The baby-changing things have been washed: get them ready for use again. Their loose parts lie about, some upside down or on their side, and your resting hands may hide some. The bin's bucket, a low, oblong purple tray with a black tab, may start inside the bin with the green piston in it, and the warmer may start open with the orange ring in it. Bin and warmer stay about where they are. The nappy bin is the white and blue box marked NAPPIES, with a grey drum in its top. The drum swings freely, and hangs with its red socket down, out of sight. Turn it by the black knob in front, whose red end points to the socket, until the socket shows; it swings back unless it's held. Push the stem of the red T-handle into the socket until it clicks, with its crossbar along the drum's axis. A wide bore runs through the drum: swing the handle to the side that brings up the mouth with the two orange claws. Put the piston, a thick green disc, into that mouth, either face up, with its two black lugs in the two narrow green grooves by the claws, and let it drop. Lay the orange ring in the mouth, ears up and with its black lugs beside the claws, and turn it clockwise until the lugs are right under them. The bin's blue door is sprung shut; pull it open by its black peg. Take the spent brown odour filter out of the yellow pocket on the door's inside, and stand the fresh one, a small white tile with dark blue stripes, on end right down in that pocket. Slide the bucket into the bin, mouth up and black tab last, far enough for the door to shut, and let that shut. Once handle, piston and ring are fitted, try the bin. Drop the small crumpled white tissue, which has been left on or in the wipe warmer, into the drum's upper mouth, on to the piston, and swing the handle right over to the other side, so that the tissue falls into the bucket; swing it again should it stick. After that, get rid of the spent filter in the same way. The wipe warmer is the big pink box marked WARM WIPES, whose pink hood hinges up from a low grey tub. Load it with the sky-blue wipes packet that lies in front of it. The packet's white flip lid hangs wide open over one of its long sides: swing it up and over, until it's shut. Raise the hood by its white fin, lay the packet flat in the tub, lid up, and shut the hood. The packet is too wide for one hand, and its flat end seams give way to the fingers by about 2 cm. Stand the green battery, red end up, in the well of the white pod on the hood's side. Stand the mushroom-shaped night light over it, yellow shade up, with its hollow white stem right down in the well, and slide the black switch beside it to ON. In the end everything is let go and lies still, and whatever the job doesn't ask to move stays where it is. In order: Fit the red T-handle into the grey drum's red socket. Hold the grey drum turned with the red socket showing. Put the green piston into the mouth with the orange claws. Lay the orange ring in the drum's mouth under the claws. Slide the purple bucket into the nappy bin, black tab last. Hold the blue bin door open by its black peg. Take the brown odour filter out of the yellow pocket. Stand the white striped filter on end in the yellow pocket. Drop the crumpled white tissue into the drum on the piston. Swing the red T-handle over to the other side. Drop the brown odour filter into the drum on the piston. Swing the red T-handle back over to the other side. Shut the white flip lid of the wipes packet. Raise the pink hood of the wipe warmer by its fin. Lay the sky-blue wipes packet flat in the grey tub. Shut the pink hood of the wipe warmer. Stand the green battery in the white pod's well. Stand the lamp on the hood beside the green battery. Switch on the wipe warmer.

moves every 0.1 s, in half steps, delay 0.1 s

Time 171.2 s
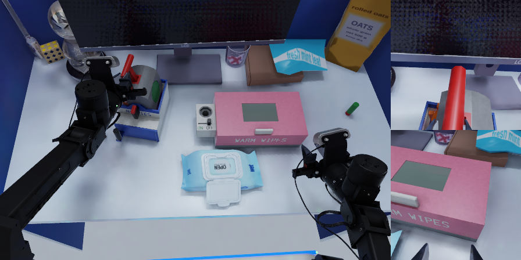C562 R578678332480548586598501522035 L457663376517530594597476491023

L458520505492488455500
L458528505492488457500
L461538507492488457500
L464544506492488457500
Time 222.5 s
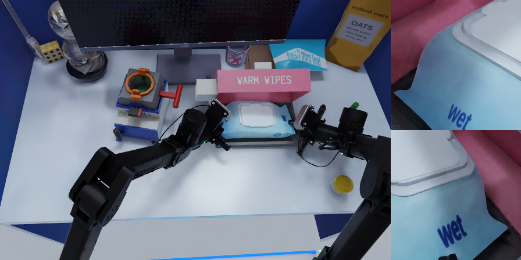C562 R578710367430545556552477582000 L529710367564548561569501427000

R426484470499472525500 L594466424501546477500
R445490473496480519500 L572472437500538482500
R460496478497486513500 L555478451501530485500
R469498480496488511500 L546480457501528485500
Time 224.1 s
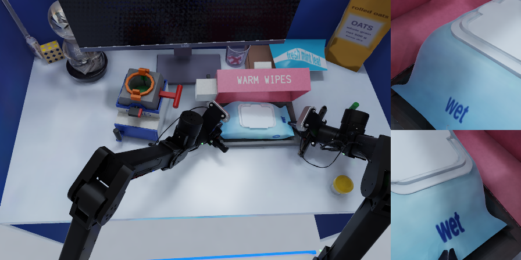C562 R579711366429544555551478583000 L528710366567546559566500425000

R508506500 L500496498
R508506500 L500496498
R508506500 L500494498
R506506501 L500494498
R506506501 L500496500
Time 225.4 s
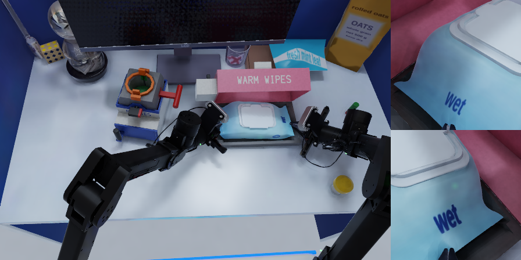C562 R582710365432547556553479582000 L527708363567546558565500424000

R505434476501504504500 L484454440
R489444486503502505500 L491476451
R473446490498514509500 L487468452501498496540
R456438494492526510500 L481460441502496489540
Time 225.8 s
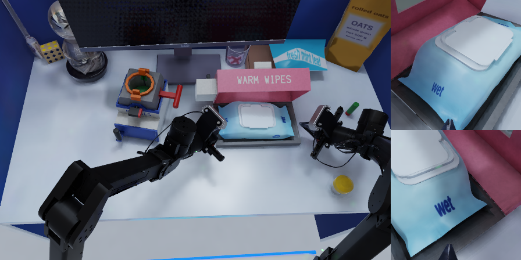C562 R586703361437550559558480579000 L524699353568544558565501424005

R445424502492532508500 L479438441505496478531
R446424504492536508500 L481424451509496467512
R448430504490538510540 L478422458510496461500
R448432504488538511540 L479422460509496459500
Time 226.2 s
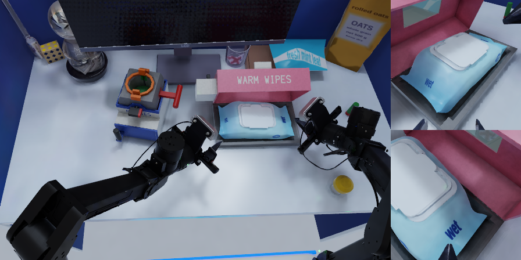C562 R578693360451555567574486566005 L520688342573532561566494425041

R448432506488538511540 L479420460509496459500
R448434504488538511540 L478418458511496459500
R447432510488540511526 L478418458511498459500
R448432514488540511512 L477420460509496459500
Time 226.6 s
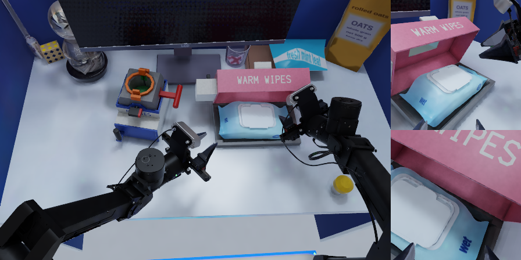C562 R570683360468561573589492546063 L515673334577510563564483425041

R448434524488540509500 L475420461509496459500
R449436530486538509500 L474422459509496459500
R449442536486538509500 L485450477506496472500
R451446536486536509500 L494480493501496487500
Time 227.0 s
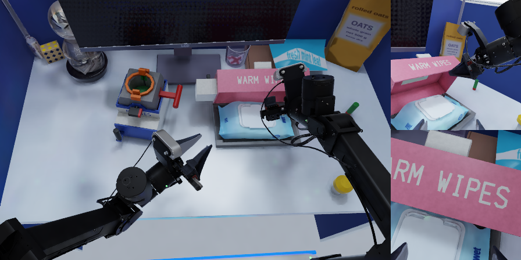C562 R561671366487567573597495522070 L511659326576486564560474424041

R464464522492524510500
R473474533494518510500 L498506502
R471474554494518508500 L498504502
R473476543497510507500 L500506502
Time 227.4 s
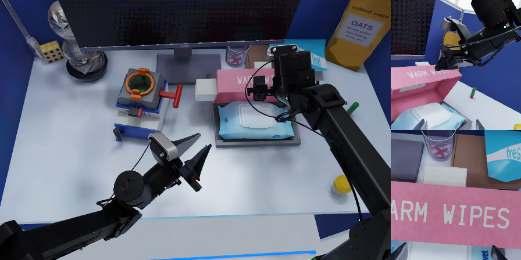C562 R556665373499572570600497505070 L510657326574483565559472425041

R481488543499502506500 L500506502
R488492554501500506500 L500504502
R487494562504498507500 L500504502
R488494536504496507500
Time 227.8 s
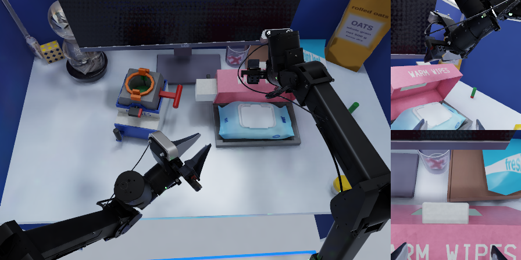C562 R555665383502573568600497500070 L510657326574484565560472425041

R483498526504494507500
R481500527506494507500
R482506529504494507500
R482496522506494507500
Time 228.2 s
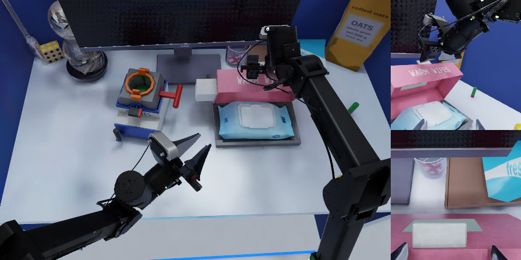C562 R556669388503574567600497499070 L510657326574484565560471425041

R481492517508494506500
R480494513508494506500
R482500512506494507500
R482502512506494507500
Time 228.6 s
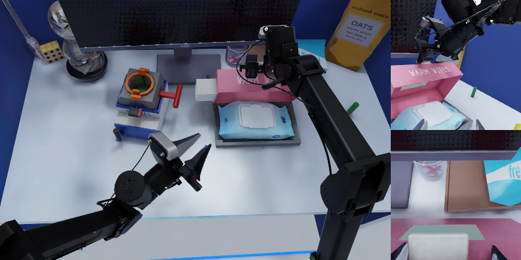C562 R556670390502574568600497499070 L510657326574484565560471425041

R482504512504496507500
R482506510504496507500
R483504506502494508500
R484502502499494506500
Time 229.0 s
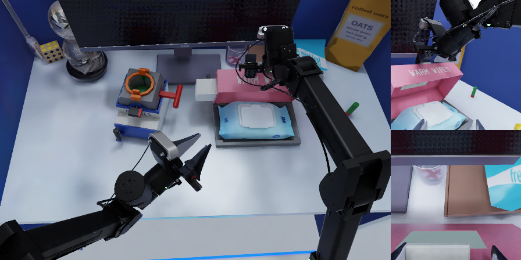C562 R555671392503572569600497499070 L510657326574484565560471425041

R484502500499494506500
R483502498499494506477
R483500498499494506477
R487500497499498506486
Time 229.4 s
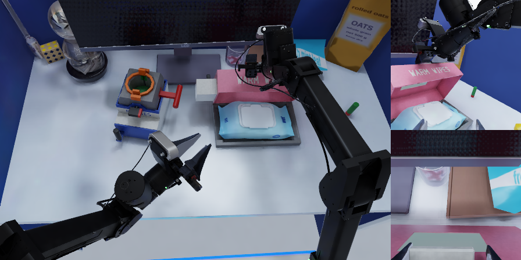C562 R554672393500572570600498501056 L510657326574484565560471425041

R497500497
R497500497
hold
R498500498499500504507
hold
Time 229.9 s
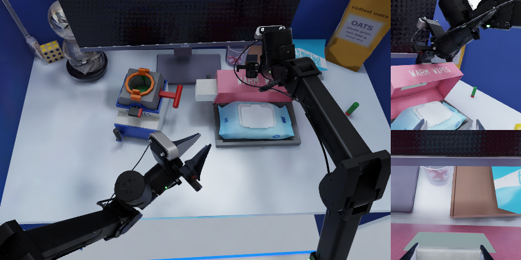C562 R553672392499572570600499502050 L510657326574484565560471425041

hold
hold
hold
hold
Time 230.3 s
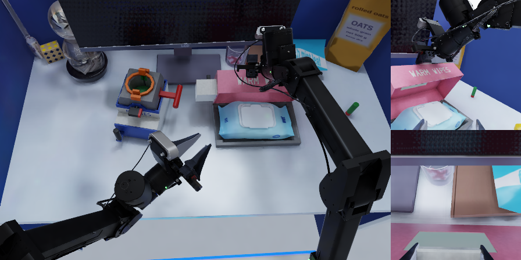C562 R553672392499572569600500502050 L510657326574484565560471425041

R496500474
R497498449504500499500
R498500437
R499504439505498495500
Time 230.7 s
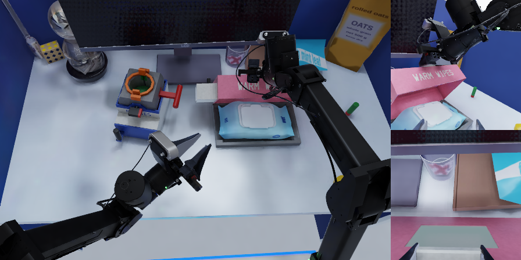C562 R553671386497571570600503501051 L510657326574484565560471425041

R499508441507498494500
R499510441509498494500
R497512443509498494500
R496514446509496494500
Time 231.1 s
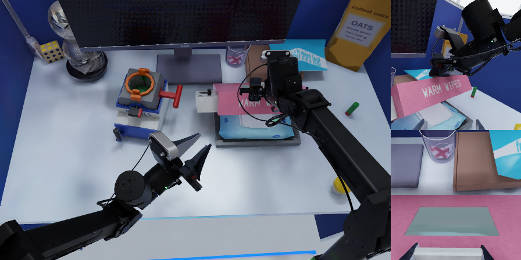C562 R554674374498570571600503500051 L510657326574484565560471425041

R497516449511496493500
R496516454515496495500
R495518458525498494500
R496516462536498496500
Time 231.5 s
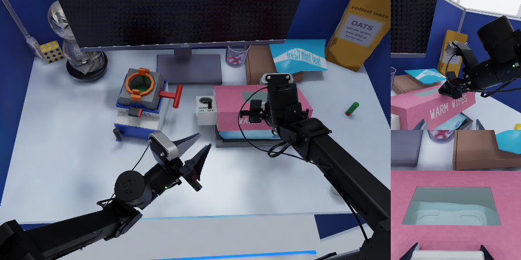C562 R554681362498568573600502501051 L510657326574484565560471425041

R494512473542498497500
R495502485544498496500
R494492493540498497500
R494480501530498495500
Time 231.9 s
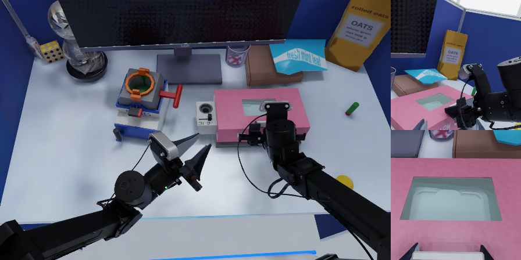C562 R555690354498554584600502501051 L510657326574484565560471425041

R493476504528498496500
R493478504528498496500
R493478504528498496500
R493476506526498496500
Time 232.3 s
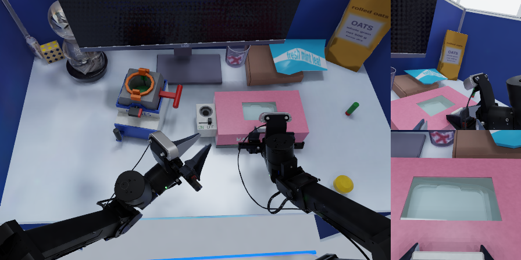C562 R555693352498547588600502501051 L510657326574484565560471425041

R493476504526498496500
R493478504524498497500
R492482502522498497500
R492484502518498496500
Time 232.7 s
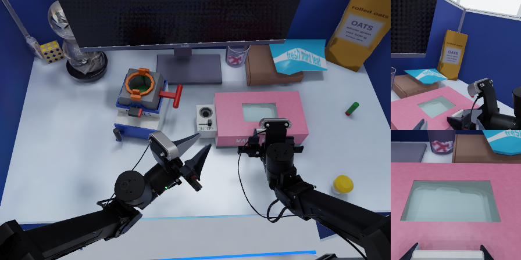C562 R555693351498538592600502501051 L510657326574484565560471425041

R492482502514498497500
R492484502509498496500
R493484504507498496514
R493484504507498496514
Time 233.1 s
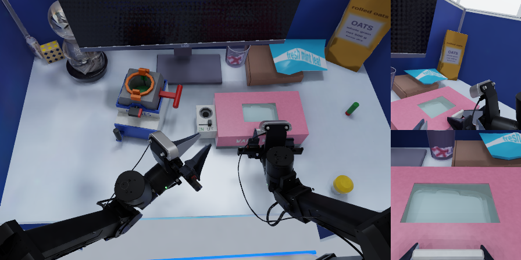C562 R555693351499535594600502501053 L510657326574484565560471425041

R495484503507498496509
R499486504507498496500
R501490504
R500494502
